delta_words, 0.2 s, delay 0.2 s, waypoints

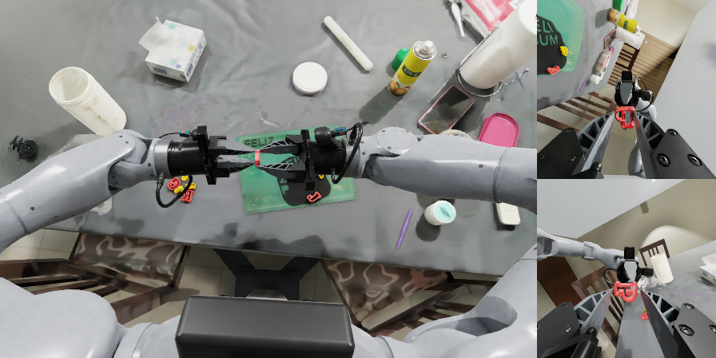R -10 580 213, -100 1 0, 0 40 91, 41. L -32 582 213, 100 1 1, 0 -91 40, 28. Camera 825, 0 96 28, 100 0 0

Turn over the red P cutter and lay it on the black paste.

R left 2 tipaway 0 close 17 L right 0 tipaway 0 close 7
